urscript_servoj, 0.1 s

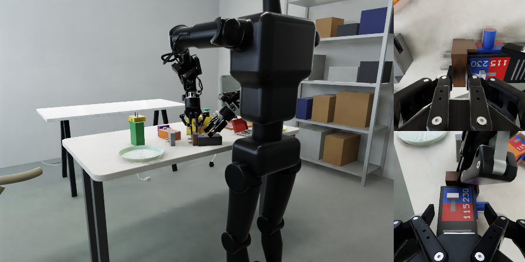R joints 67 0 -25 88 -94 -1 -28, 273 98 51, 31 65 -69, 90 -43 0, 85. L joints -88 6 34 -65 18 -53 34, 305 149 63, -22 9 -97, -44 -90 2, 22. Camera -728 878 369, 79 -57 -23, -59 -81 0
servoj([1.1661, 0.0031, -0.4299, 1.5446, -1.6409, -0.0112, -0.4963]) # right
rq_move(9) # right
servoj([-1.5372, 0.1092, 0.5863, -1.1261, 0.3135, -0.9292, 0.6021]) # left
rq_move(193) # left

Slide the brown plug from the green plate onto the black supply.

servoj([1.0997, 0.0209, -0.4208, 1.4699, -1.6822, -0.0093, -0.4623]) # right
rq_move(6) # right
servoj([-1.5308, 0.1049, 0.5898, -1.1210, 0.3180, -0.9217, 0.6041]) # left
rq_move(255) # left
